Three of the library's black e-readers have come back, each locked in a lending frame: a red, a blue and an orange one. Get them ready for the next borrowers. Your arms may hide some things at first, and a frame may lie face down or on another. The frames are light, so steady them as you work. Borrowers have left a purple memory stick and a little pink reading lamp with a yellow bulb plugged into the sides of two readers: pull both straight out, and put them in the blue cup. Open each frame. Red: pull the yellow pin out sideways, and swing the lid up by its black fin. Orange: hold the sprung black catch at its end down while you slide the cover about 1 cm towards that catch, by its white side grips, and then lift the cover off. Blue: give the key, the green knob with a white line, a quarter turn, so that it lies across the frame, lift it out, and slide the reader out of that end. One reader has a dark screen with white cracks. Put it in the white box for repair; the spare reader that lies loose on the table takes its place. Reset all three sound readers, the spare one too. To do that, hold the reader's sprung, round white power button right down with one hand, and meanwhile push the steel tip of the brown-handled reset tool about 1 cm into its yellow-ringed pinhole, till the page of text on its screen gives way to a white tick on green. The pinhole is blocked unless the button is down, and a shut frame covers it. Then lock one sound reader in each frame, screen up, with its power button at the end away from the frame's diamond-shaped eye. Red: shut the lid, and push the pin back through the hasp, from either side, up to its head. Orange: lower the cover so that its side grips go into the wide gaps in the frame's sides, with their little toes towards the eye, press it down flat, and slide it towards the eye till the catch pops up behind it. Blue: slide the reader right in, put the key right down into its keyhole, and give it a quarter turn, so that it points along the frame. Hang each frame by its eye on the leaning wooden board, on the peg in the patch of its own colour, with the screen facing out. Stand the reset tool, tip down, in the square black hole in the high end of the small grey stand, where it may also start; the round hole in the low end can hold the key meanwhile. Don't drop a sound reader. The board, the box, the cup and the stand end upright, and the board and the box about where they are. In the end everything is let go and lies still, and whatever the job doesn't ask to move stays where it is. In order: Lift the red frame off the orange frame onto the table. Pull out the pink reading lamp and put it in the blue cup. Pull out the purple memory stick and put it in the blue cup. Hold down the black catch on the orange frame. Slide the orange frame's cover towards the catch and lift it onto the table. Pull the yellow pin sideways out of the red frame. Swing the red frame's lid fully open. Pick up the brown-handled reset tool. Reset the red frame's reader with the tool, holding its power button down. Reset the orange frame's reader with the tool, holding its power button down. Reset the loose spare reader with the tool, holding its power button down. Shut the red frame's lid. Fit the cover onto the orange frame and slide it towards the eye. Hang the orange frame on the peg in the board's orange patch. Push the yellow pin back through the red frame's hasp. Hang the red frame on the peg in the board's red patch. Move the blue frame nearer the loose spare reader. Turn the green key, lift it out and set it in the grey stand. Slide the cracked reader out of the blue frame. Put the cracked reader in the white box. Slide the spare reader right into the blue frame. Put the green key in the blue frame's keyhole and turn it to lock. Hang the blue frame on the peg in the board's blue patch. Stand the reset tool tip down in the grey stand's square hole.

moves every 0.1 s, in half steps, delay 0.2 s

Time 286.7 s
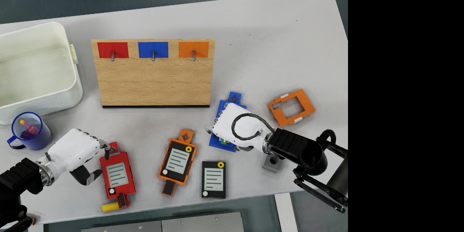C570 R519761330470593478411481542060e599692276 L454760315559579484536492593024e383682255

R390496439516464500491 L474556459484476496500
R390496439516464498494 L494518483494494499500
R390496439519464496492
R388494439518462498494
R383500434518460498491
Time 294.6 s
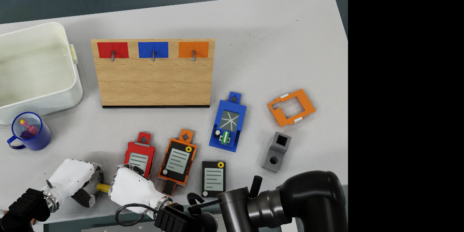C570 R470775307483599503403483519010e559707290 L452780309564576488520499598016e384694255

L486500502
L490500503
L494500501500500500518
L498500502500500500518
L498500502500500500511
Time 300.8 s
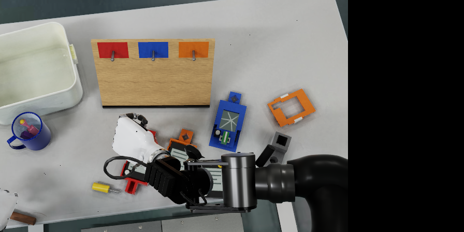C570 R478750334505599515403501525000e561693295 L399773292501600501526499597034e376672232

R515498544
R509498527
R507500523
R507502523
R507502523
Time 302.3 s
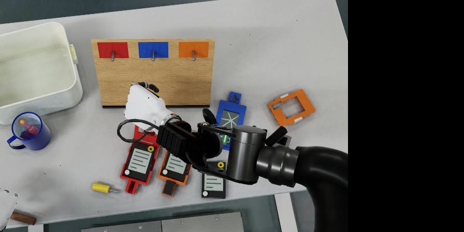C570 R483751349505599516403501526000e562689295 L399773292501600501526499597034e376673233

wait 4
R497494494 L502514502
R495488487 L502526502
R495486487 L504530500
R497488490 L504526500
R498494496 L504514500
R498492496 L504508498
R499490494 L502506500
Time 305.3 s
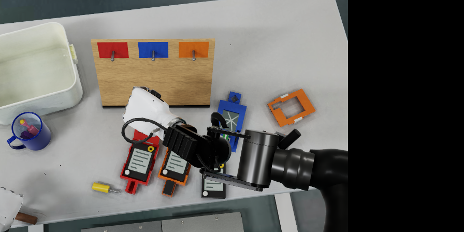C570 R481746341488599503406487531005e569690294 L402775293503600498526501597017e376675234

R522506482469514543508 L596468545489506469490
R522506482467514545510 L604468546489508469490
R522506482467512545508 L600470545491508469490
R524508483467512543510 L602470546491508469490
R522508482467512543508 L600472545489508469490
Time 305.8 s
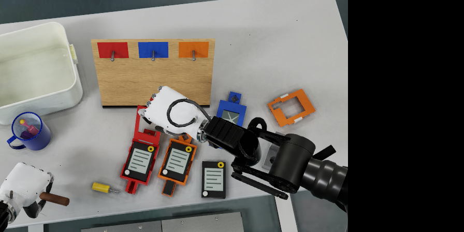C570 R485745336448583479421462548014e582699286 L425767302529595488530503595017e377675239

R522508482467514543510 L602472544489510469490e517534548
R522508482467514543508 L600474543489508471490e520538551
R520508482469512543510 L599482535485506470490
R520510482469512543508 L602476540487508468490
R518510482467512543510 L604472542489508469490
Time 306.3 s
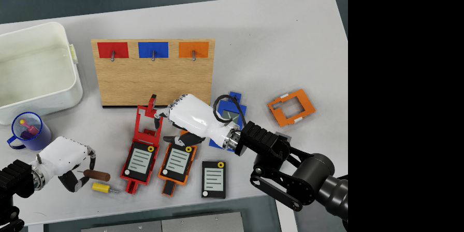C570 R489745331418546467445452568025e589710277 L451759313554581476536504593017e381682252

R516508480467512543509 L604474540489508469490
R514506479467512545511 L606474540489508469490
R514508479467512545508 L604474540487506468490
R508508487481508524505 L564486523494504481490
R501508492495502506500 L523498507
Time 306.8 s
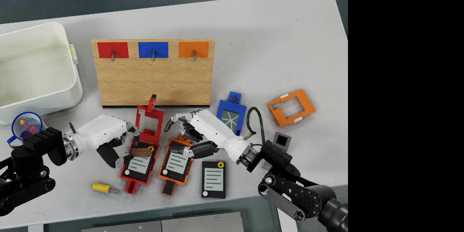C570 R493744327405499470473458586038e591720267 L476751324573559465542502591017e391690265

hold
hold
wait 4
R486500496498500500500
R476498495496498500500
R473494491
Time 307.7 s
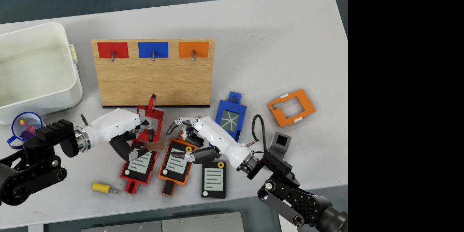C570 R493745326404491473478461589039e589723264 L482750326575555463544501590017e395693269

R477494493498498502500
R481496494
R483498494498498500500
R487498494
R487496494
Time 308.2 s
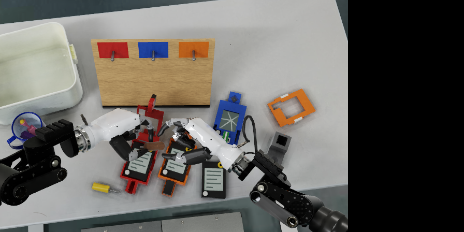C570 R488745324405490472477463590039e588724265 L482750326575555463544501590017e395693269

R485498494
R487498494
R492498497500498500460
R496498498500498500460
R498500498500498500488
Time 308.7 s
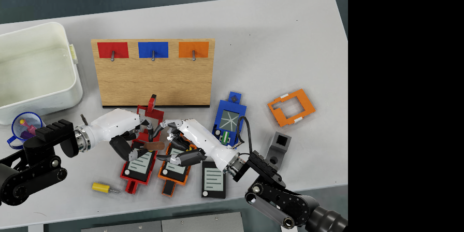C570 R486744324405490471477463590028e586724265 L482750326575554463544501590017e395693269

R498500498500498500487
R498500498500500500487
hold
hold
hold
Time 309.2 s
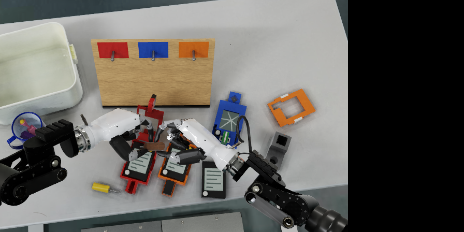C570 R486744324405490471476463590017e586724265 L482750326575555463544501590017e395693269

hold
L500500500498500500530
L500500500498500500530
L500500500500500500520
L500498498500500500506
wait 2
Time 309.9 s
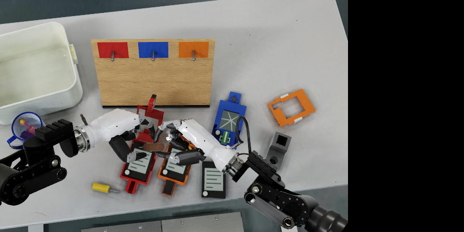C570 R485744323405490471476463590017e586724265 L482750326575554463544502590037e395693269

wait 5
L489492507
L476482513
L464474520
L458470519502500502500
R492514513486510480490 L467480472510508519500
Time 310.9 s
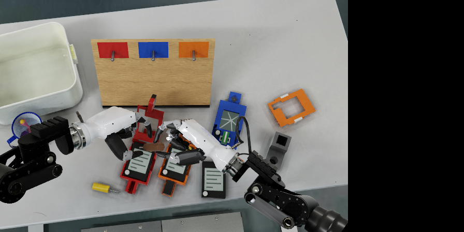C570 R485744323405490471476463590017e586724266 L479748327575554462544502590037e394691268

R487528525474520461490 L480492427518514534500
R483518524475520457490 L487494418519518542493
R483518524477520457490 L483492434521518545493
R479516526476520459490 L483492452525520549490
R475518525474520459490 L482498462526522553491
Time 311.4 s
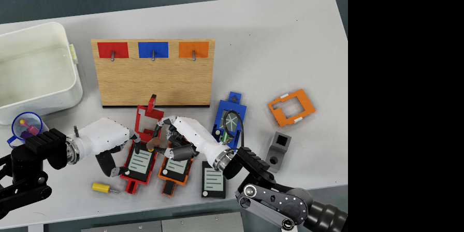C570 R484751328402513485484487598017e585721270 L472746315554575463552505585037e389682264

R480502514487510476490 L488512479523522549493
R484490502 L493528491519520542500
R496498498e502476516 L495556508518518536500
Re504472519 L498578516515516532500
R504494504 L497600524511514529500
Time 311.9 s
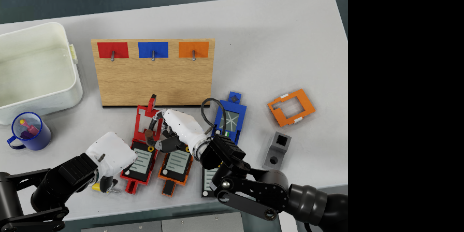C570 R481755332406533493494504600017e577716280 L466751309509596475562514577025e393676269

R502496502 L497610530509514527500
L502568514504506515500
Re503484510 L510520499e510524503
Re503484510 L506502499e498512498
R500496504 L500506496
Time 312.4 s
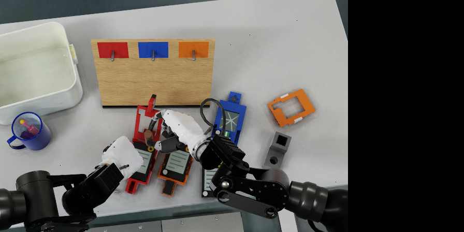C570 R481755332406534493493503600017e577714282 L464771315486598485565521573025e403685277

L498504498
hold
hold
hold
hold
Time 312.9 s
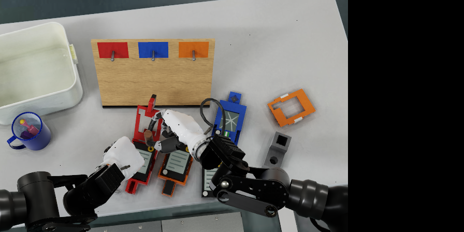C570 R481754332406534493493503600017e577712283 L465771314486598484565521573025e403686277

hold
R504508498502500500490 L502508500
R506514497504500500490 L502514502
R509518495504500498490 L500516498
R504514496e503488506 L500510498
R502506496e501482512 L500510498
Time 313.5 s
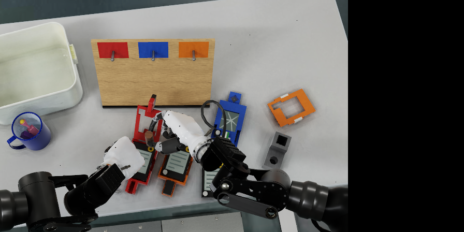C570 R481756332406534493493501600017e578712282 L465773315487598485565520573025e404687277

R502496502 L500512500
L500512498
L500512498e497518494
L500510498e495518493
Re499488508 L499510494
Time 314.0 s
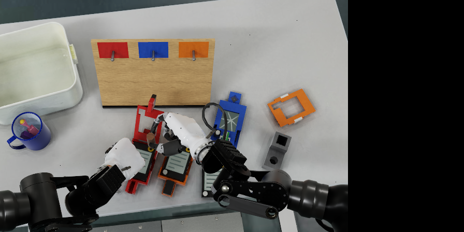C570 R482757332406534494493500600017e578710283 L465775315487598485565520573025e404689277

Re499488508 L498506496
L498504496
L496504496
L497504494
L497504494
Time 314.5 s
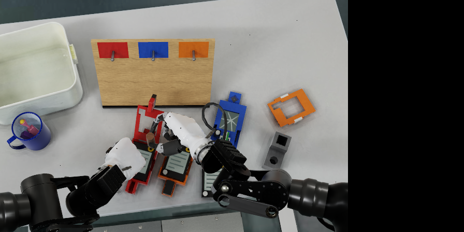C570 R482757332406534494493500600017e578709284 L465776315487598485565520573024e404691276

L496504496
L496504496
L499504494
R500508500 L499504494
R500514500 L496504496
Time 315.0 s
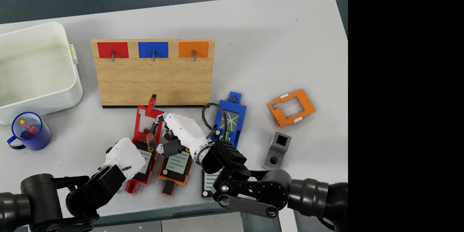C570 R482757332406534494493500600017e578709284 L465776315487598485565520573024e404691276

R500516500 L496504496
R498516500 L498504496
R500518498 L499504494
R502522498 L496504496
R504518498 L496504496
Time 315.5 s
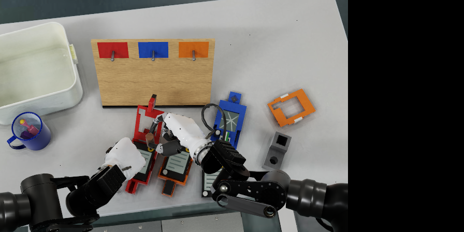C570 R481759332406533493493499600017e577710284 L465776315487598485565520573024e404691276

R502510498e497494506 L499504494
R502508498e497492506 L499504494
R502508498 L496504496
R504508498 L496504496
R504508498 L498504496
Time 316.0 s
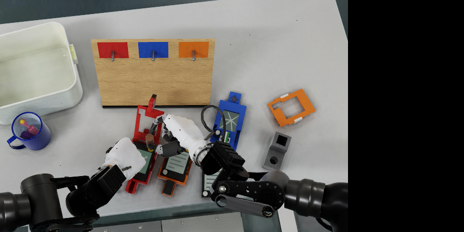C570 R481760332406533494493499600017e577709284 L465776315487598485565520573024e404691276

R504508498 L499504494
R504508498 L496504496
R504492498 L496504496
R504478498 L499504494
R504462500 L496492496
R504452502 L496480496
R544470503 L520466502500514500500
R584492503 L542458507500528498500
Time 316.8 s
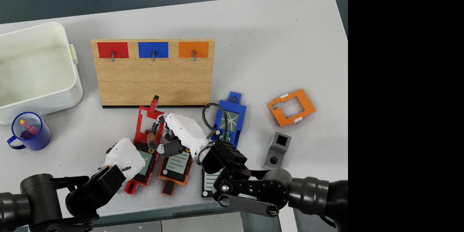C570 R482756331406535494493501600017e580707284 L465775315487598484565521573024e404690277

R614512505e583466463 L563474511502542498500e528484519
R618514503500504498490e580464455 L575496512504550500500e543494525
R576508505 L584508503500554500500
R526502503 L588506506500556500500
R498496500 L553500508502532500500
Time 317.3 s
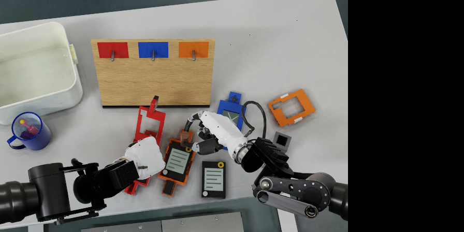C570 R503755332406535494494500600017e594700278 L478771315482598489585521548024e409686280

L520498504502508500500
hold
hold
hold
R498506498 L502506502
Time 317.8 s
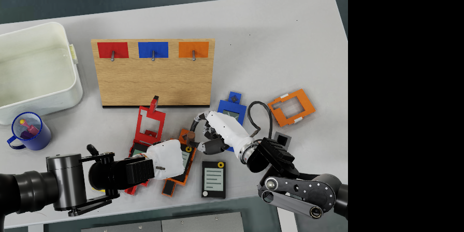C570 R505755332407535495494500600017e596700277 L486772316481598492593521531024e416685284

R500512496502500504490 L502512502
R502514496 L502514498
R502512496 L500510498
R500506500 L500510500
L500510500
L502512498
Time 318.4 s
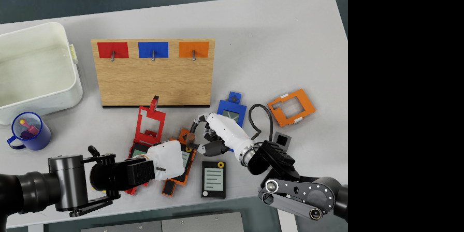C570 R505756331406533495494499600017e596701276 L486774316480598493593521531024e417687284

L502512498
L500510500
L498506498
L496506496
L496506496
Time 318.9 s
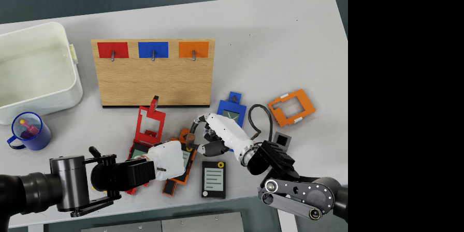C570 R505757331406533495494499600017e596701276 L487776316481598493593520531024e418688284

L496506496
L496506496
L496506496
L496506496
L496506496
R500506500 L496506496
R502512500 L496506496
R502514498 L496506496
R502514500 L496506496
R502516498 L496506496
R500516498 L496506496
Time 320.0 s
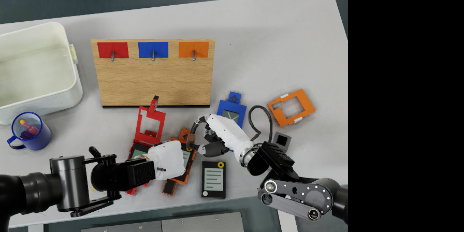C570 R505759332406533495494499600017e595702276 L487776317481598493593520531023e418688284

R500510498 L496506496
R502508496 L496506496
R502508496 L496506496
R502508496 L496506496
R502508496 L496506496
